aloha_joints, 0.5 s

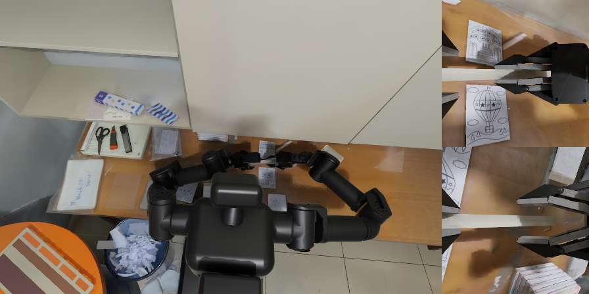R joints -28 -75 45 -115 -18 3 45, 402 -202 105, 21 67 -71, 93 9 36, 17. L joints -43 22 -64 -130 -4 75 -36, 383 -107 131, 34 -61 -71, -93 -9 -37, 42. Camera -176 37 1209, 51 2 -86, 7 -100 2
[-0.752, 0.380, -1.116, -2.270, -0.062, 1.316, -0.625, 0.40, -0.492, -1.309, 0.791, -1.999, -0.312, 0.045, 0.781, 0.16]

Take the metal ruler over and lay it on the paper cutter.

[-0.743, 0.348, -1.132, -2.193, -0.067, 1.260, -0.600, 0.41, -0.494, -1.310, 0.788, -2.002, -0.307, 0.048, 0.779, 0.00]
